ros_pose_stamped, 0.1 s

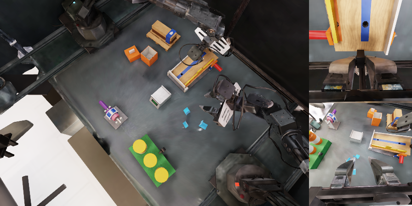R 86 -157 138, -23 68 -69, 95 31 -2, 39. L 317 -6 80, 33 1 -94, 1 100 1, 14. Camera -187 -190 793, 19 22 -96, 74 -67 -1
right_pose: {position: {x: 0.0857, y: -0.1570, z: 0.1375}, orientation: {x: -0.542, y: -0.743, z: -0.224, w: 0.321}}
right_gripper: {position: 0.0392}
left_pose: {position: {x: 0.3174, y: -0.0061, z: 0.0804}, orientation: {x: 0.004, y: 0.986, z: 0.005, w: 0.166}}
left_gripper: {position: 0.0139}

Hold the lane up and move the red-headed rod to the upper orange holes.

right_pose: {position: {x: 0.0857, y: -0.1569, z: 0.1363}, orientation: {x: -0.543, y: -0.743, z: -0.223, w: 0.321}}
right_gripper: {position: 0.0400}
left_pose: {position: {x: 0.3174, y: -0.0061, z: 0.0801}, orientation: {x: 0.004, y: 0.986, z: 0.005, w: 0.166}}
left_gripper: {position: 0.0000}
